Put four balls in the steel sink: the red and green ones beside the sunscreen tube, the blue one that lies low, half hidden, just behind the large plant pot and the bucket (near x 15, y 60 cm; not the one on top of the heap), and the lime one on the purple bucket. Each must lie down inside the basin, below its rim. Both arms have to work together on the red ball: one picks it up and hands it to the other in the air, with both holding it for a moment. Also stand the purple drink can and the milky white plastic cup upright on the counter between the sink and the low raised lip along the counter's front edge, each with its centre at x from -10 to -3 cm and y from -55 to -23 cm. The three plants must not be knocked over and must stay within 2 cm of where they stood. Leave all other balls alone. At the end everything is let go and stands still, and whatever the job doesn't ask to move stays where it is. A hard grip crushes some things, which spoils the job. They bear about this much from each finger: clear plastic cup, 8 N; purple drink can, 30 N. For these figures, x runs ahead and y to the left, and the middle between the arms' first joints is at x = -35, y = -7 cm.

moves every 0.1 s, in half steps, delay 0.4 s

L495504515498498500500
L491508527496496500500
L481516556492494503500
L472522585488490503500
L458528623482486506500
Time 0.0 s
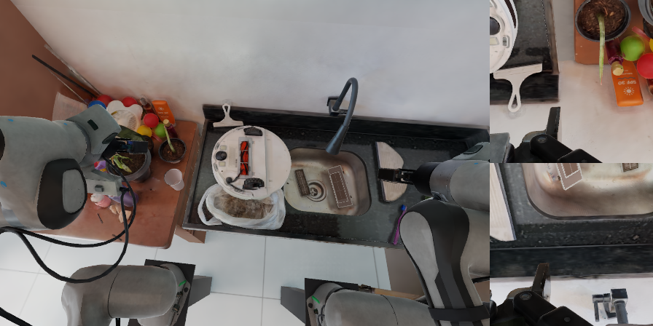C564 R601646309505588547401499511088e573605162 L420641330505586551401499510087e421603179

L447536652479482508500
L437544679473480511500
L433550696471478513500
L432552704469478513500
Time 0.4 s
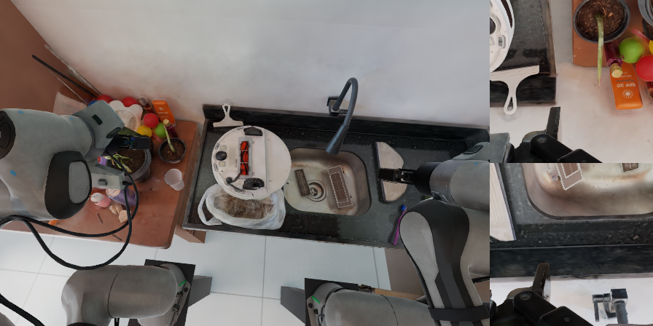C564 R601646309505588547401499511088e573605162 L419644336503587549400499508087e422596188

L432552708471478513500
L433560698473480513500
L433568681475482512500
L437580657479484510500
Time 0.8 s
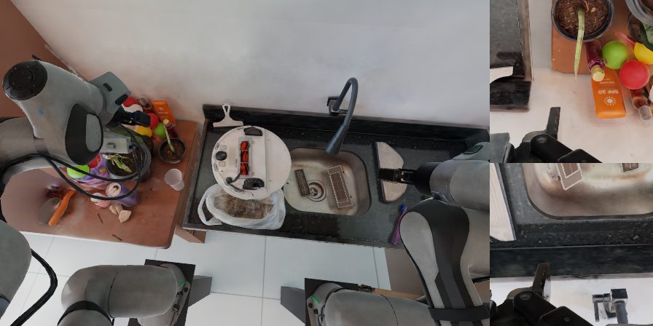C564 R601646309505588547401499511088e573605162 L411651359497593537400497499087e423582216

L439588637483486510500
L443598612489490509500
L447606592493494507500
L449610577497496506500
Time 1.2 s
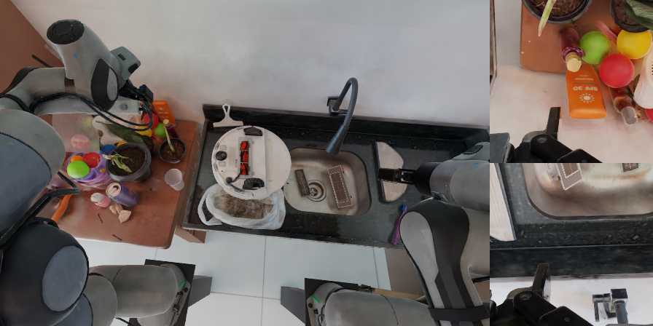C564 R601646309505588547401499511088e573605162 L403663385491596525401493491087e423578250

L453614569
L458602560
L463592554
L470566545
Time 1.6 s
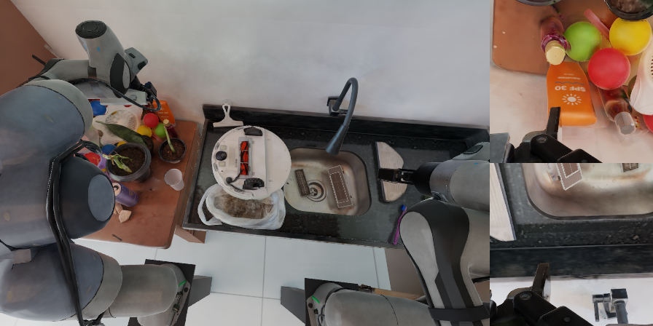C564 R601646309505588547401499511088e573605162 L397680399488597519401490488087e422584272

L478546538
L485520528
L490502521
L491492515
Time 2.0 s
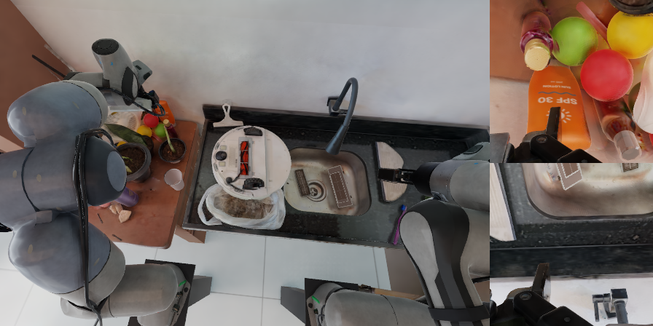C564 R601646309505588547401499511088e573605162 L392697405486597518401489487087e421590283

L493490513
L493492511
L495492509
L495494509
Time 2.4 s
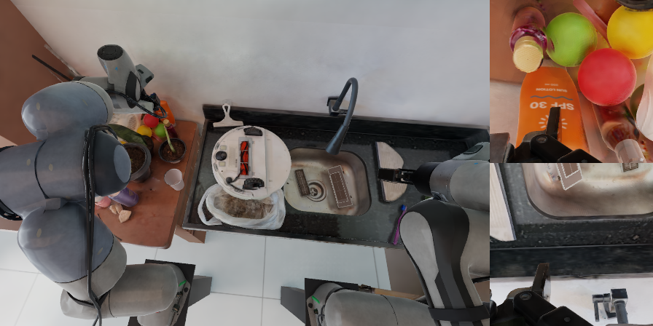C564 R601646309505588547401499511088e573605162 L391700408486597518402488487087e421593287

L497498506
L498500504
hold
hold
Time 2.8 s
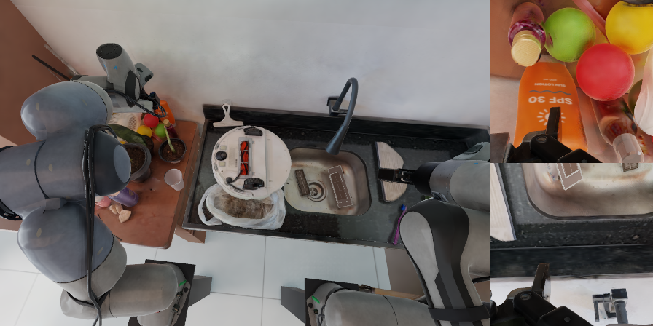C564 R601646309505588547401499511088e573605162 L390699408486597519402488487087e420593287

hold
hold
hold
hold
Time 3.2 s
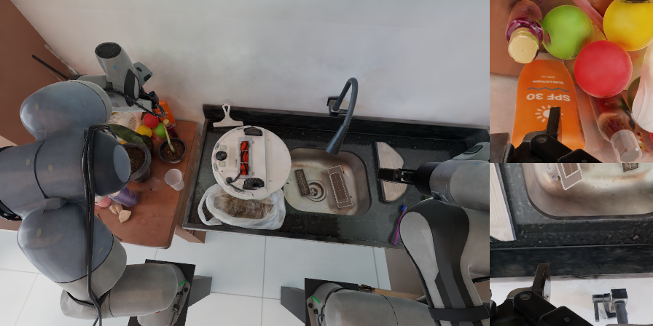C564 R601646309505588547401499511088e573605162 L390699409486597519401488488087e420593287

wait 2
L498512502500500500494
L496526504500500502494
L493552509500500504494
L489574513
L485590516499500506500
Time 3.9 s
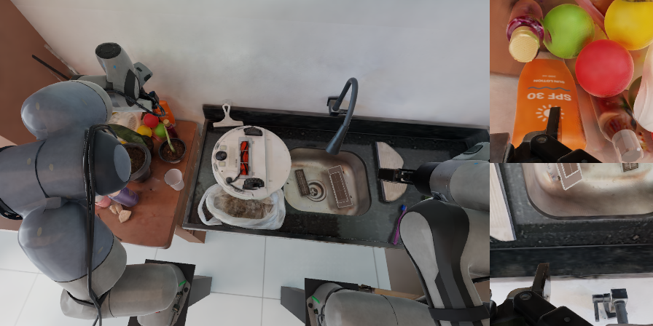C564 R601646309505588547401499511088e573605162 L390699409486597520401489487087e420594288

L484596518499500508500
L484586520499500508500
L484572520499500508500
L486558517499500508500
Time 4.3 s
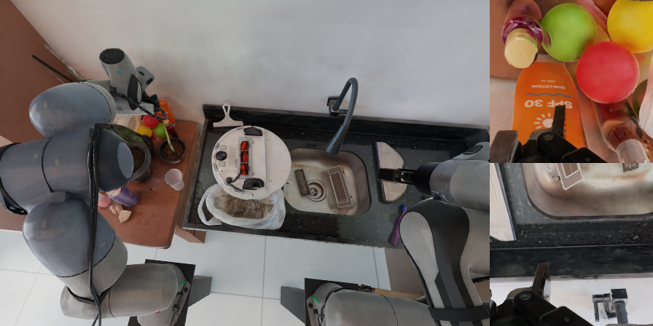C564 R601646309505588547401499511088e573605162 L389708410486597520401488488081e420597292

L485546516501500506500
L487540513501500506500
L487540511
L487538509
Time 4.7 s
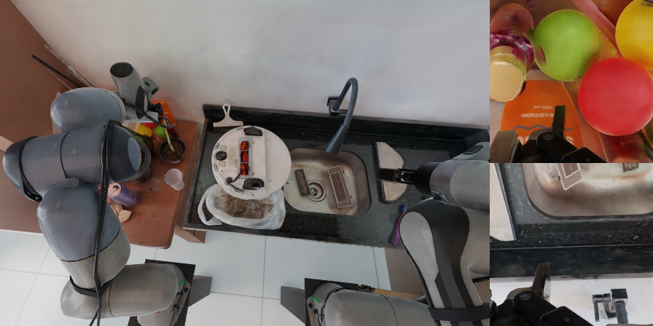C564 R601646309504588547401499511088e573605162 L387721413485597519402487488081e419603298

L487536509
L489524507
L490512505
L494502503
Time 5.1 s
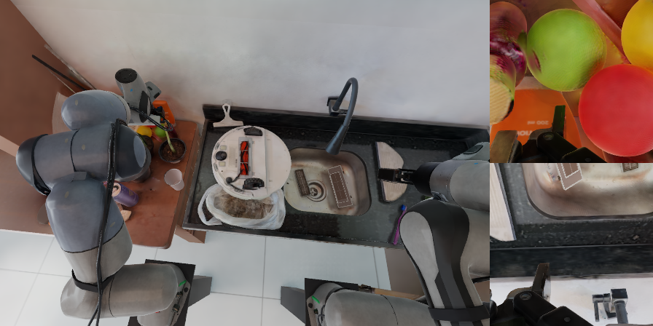C564 R601646309504588547401499511088e573605162 L386728414484597520402486489081e419607302

L496496502
L496494500
L496496498
L498498496
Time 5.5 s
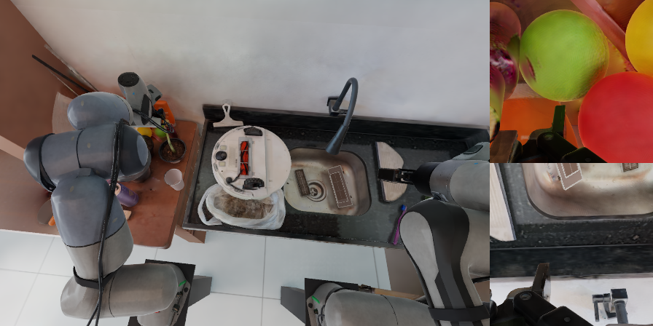C564 R601646309504588547401499511088e573605162 L385732415483597520402485489081e419610304

L497500494
L500500496
L500500496
L502500496
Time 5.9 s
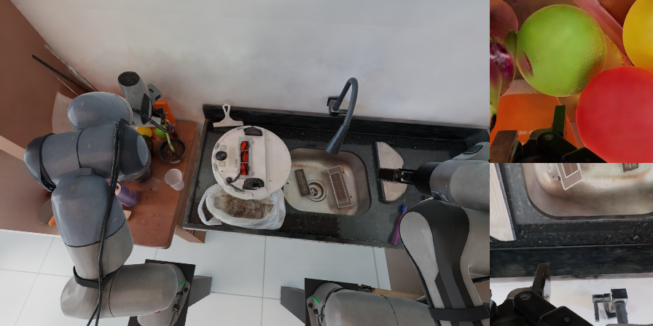C564 R601646309504588547401499511088e573605162 L385731416482596520402484489081e418610304

L502500496
L502500496
L502500496500500500473
L502500496500500500473
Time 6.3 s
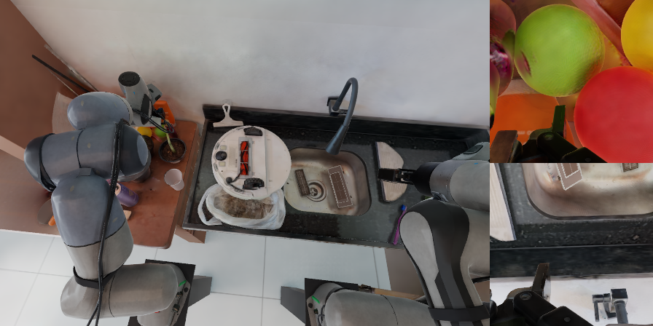C564 R601646309504588547401499511088e573605162 L385731416482596520402484488081e418610304

L502498496500500500475
L502498496500500500487
L505484491500500500487
L507468489500500500487
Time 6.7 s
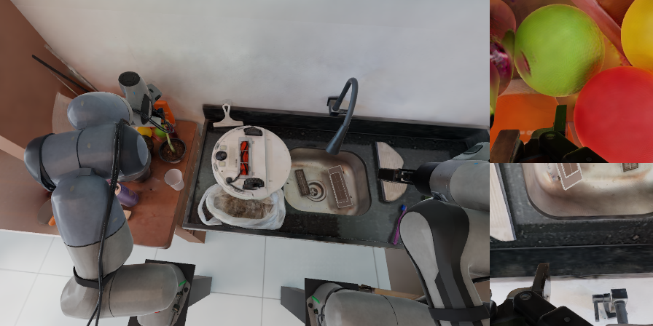C564 R601646309504588547401499511088e573605162 L384731416482596520402484488067e418610304

L511448485
L514430481
L520418476
L523412472
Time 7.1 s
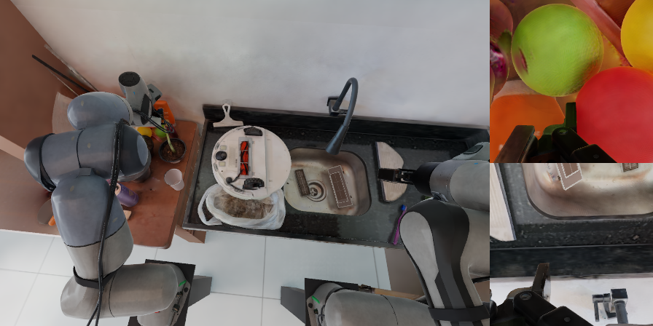C564 R601646309504588547401499511088e573605162 L384731416482596520402484488067e418609303

L529400467
L531390463
L532370459
L534354454
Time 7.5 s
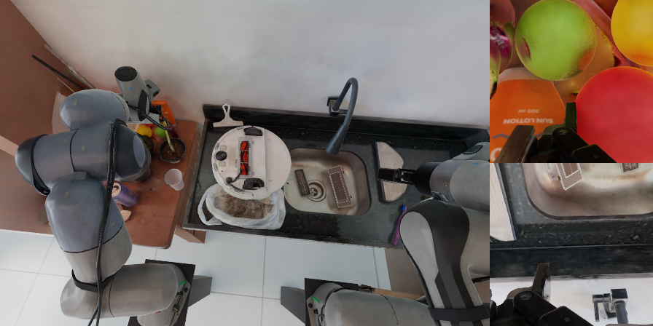C564 R601646309504588547401499511088e573605162 L385721415482596521402484488067e419604300

L539330450
L543312446
L554312434
L565320425
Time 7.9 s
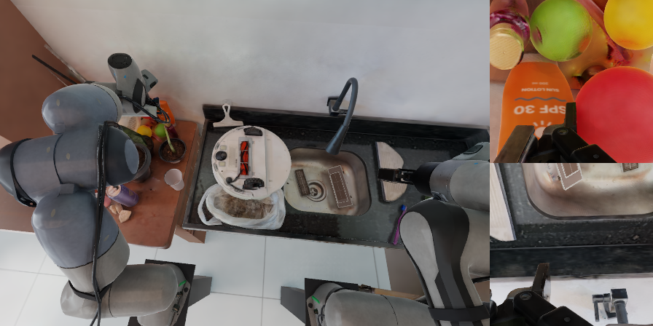C564 R601646309504588547401499511088e573605162 L389704412482596520402484488067e421596291

R486502497 L574360418
R471504495 L582398416
R439510488 L577442424
R410514483 L570470433
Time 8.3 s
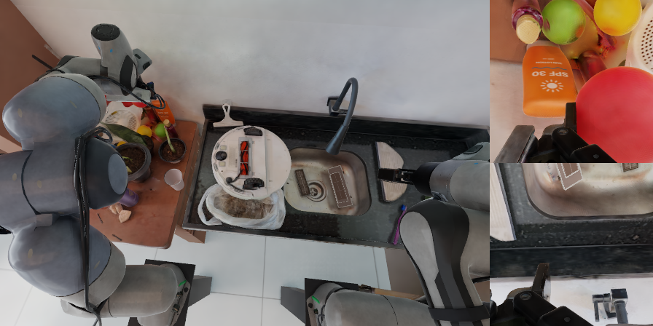C564 R601646309504588547401499511088e573605162 L394676405481596520402483488067e423587277

R371518475501500508500 L568484437496500496490
R348520467499498514500 L572486435495498492490
R348516467499494528500 L592482419488488485490
R358510470496492539500 L613478400484480477490
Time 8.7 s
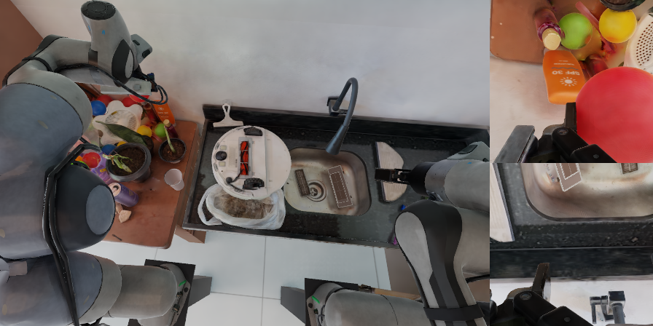C564 R597647309505589546401501510088e574605162 L404663395481596520402483487067e425581264

R381506478495490547500 L632476389479472466490
R396502484491490551500 L641478386476466458490
R410500489489490551500 L638482390473462454490
R419500494489490551500 L632486397471460453490
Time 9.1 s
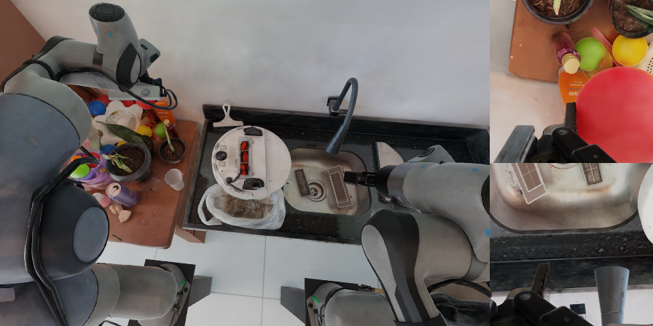C564 R575650307496590544401491508088e577607160 L414662384483598513403486481067e426579257

R424500499487488550500 L627490403471460453490
R428500503487488548500 L626492407471460453490
R431500509489486547500 L624490409471458453490
R435496512490486545500 L626488407471458451490
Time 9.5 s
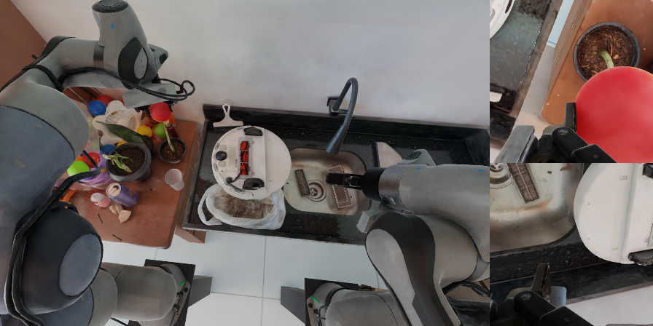C564 R562650306472587541405468504088e586607160 L432660368501600497407500462067e426577251

R437494516490486545500 L626486407471458451490
R439494516490488545500 L623484405473458450490
R439492516490488545500 L621482406473458450490
R439492518492488545500 L619478406473456450490
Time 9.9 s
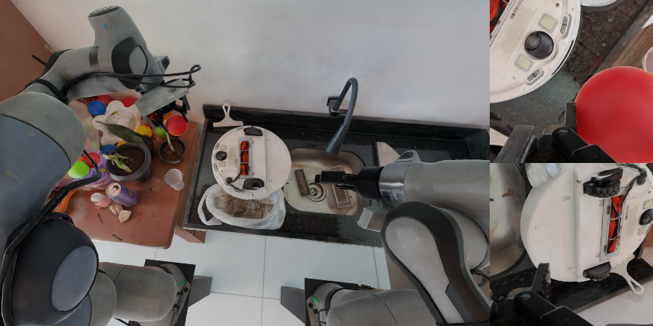C564 R552651306451580533415447501088e595604165 L447661355524596484420510441067e426577247

R439492518492488545500 L619476406473456452490
R439492518492488545500 L617476406473456452490
R441492516492488543500 L617476406475454452490
R441494516492488543500e543470572 L616476410475452452490
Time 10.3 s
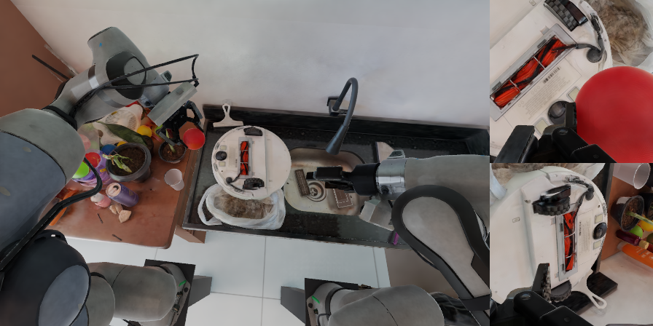C564 R544650307432569526429430500088e603601171 L463661342549584477439514422067e425577241

R441492518492490543500e537470575 L610478415477452454490
R444494520492490543500 L605478419480454456490
R450494519492492539500 L590478431484460463490
R454494519493492535500 L577476442487464469490
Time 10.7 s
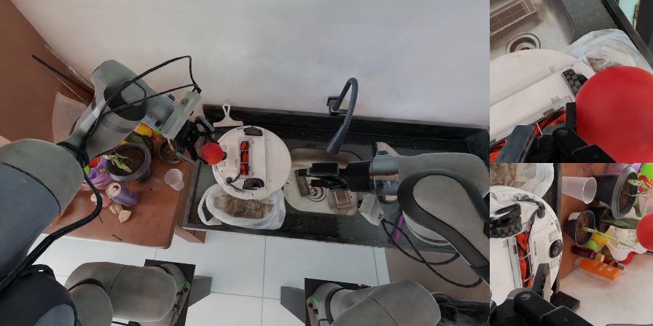C564 R536650308417552518447415500088e611598179 L479660328570567476461509408067e423577231

R464490518495494529500 L558474458491472475490
R472488519496494522500 L546472473496476478490
R482486518499498514500 L531472489501484486490
R489486515501498508500 L522472500503488490490
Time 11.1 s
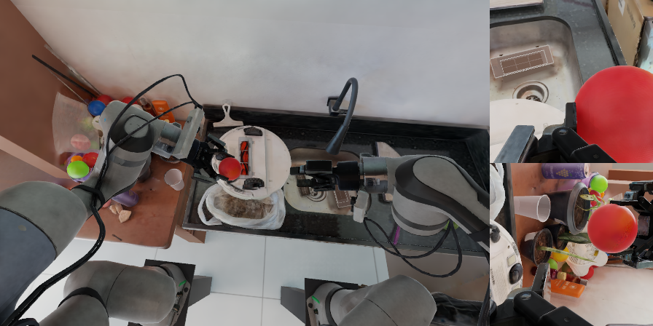C564 R528650308407535511465406502088e617595188 L492661317585551484481501402067e421579219

R493486511 L519470506505492491490
R495486511 L517470510507492491490
R495486509 L517472510507492491490
R493488509 L517472510507494491490
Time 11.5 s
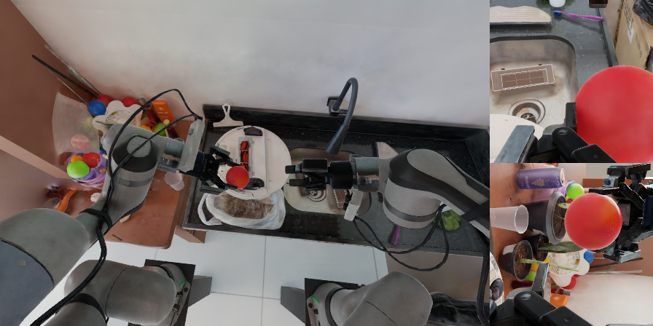C564 R525650309404528509472404503088e620594194 L496661312588545488488497401067e420581213

R493490507 L515476505505496493490
R494496505 L510484501506498495490
R496500502 L504492502
hold
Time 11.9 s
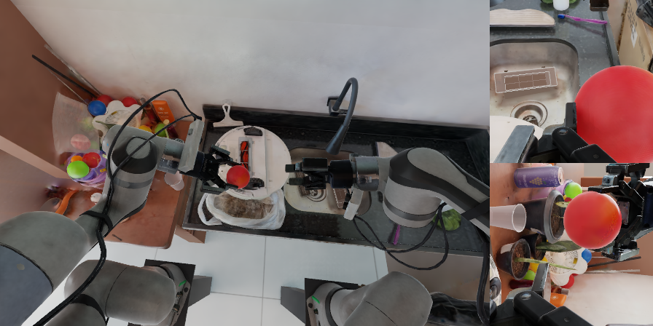C564 R525649310404527510473404502088e620594195 L497659313589544490490498401067e419582211

hold
hold
hold
hold
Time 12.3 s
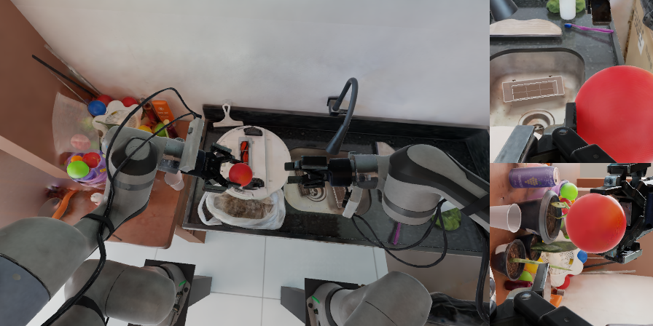C564 R525649311404526509474403502088e619593196 L498657313590542492491500400067e419582210

hold
hold
hold
hold
R486500499
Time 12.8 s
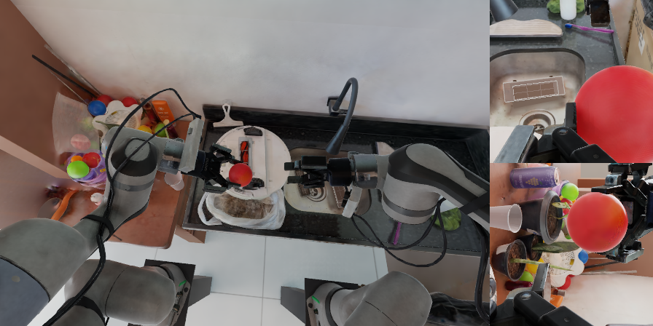C564 R525649311404526509474404502088e619593197 L498657313590542492491500400067e419582210

R472504501
R442514504
R418526506
R402540510
R396550508499500492500
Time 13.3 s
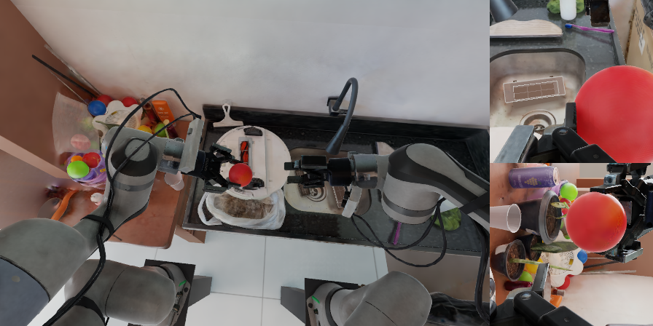C564 R524648311404525508475403502088e619592198 L498657313590542492491501400067e419582210

R404552509499502490500
R417546514499502490500
R430536519501502490500
R438530520501502492500
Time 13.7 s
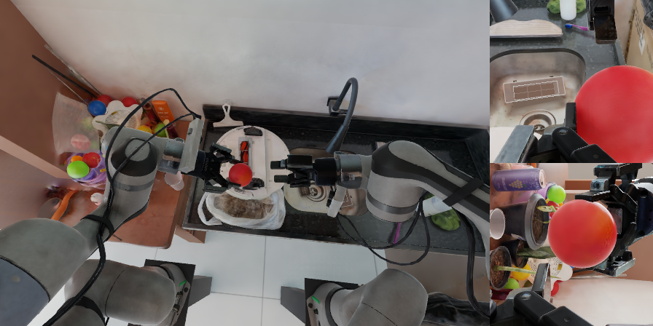C564 R511649311403522508478402502088e619590205 L498657313590542492491501400067e419582210

R446526521501504492500
R452526519501504492500
R469522515501502492500
R483518512501502492500 L500496502
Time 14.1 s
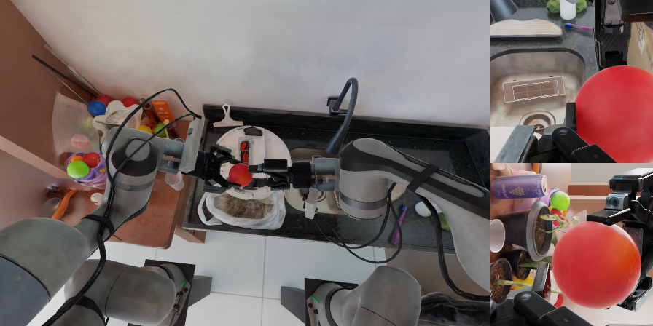C564 R499653311403523507477403503088e615586215 L498658313590542492491500400067e419582210

R493512513501504494500
R499508510502504496500
R501508508
R501508506502502496500
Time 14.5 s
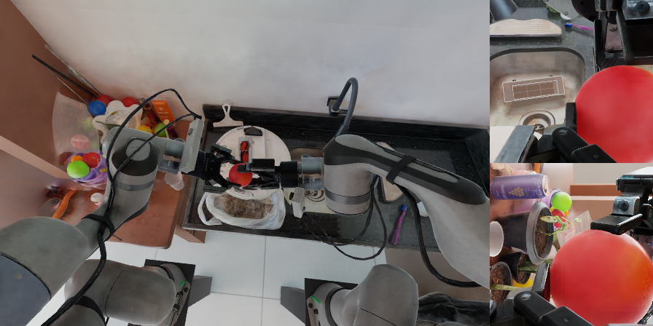C564 R493656312403524507476403503088e611584220 L498658313590542492491500400067e419582210

R501508506
R498506504
R498504502
R498502500
